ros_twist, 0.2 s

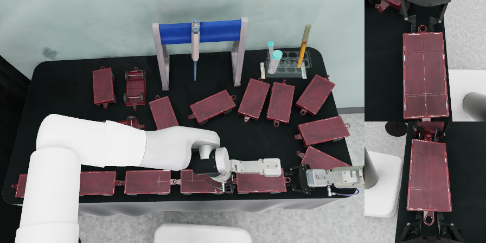R 313 -271 38, 7 71 -70, 99 6 16, 28. L 301 -88 41, 1 -31 -95, -100 -4 0, 28. Camera 142 2 886, 39 8 -92, 5 -100 -7

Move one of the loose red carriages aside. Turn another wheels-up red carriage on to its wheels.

right_twist: {linear: {x: 0.006, y: -0.004, z: 0.004}, angular: {x: 0.03, y: -0.01, z: -0.01}}
right_gripper: {position: 0.032}
left_twist: {linear: {x: -0.002, y: 0.000, z: -0.002}, angular: {x: 0.00, y: 0.00, z: 0.00}}
left_gripper: {position: 0.032}
